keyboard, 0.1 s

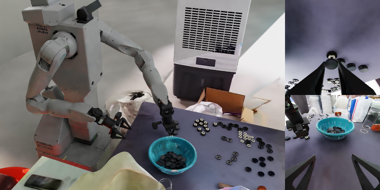R -92 1173 1318, 87 37 -32, -35 -1 -94, 89. L 177 1259 1422, 18 98 3, -21 1 98, 32. Camera 1304, 0 56 83, 100 0 0

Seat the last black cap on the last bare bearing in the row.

L> f4 x6
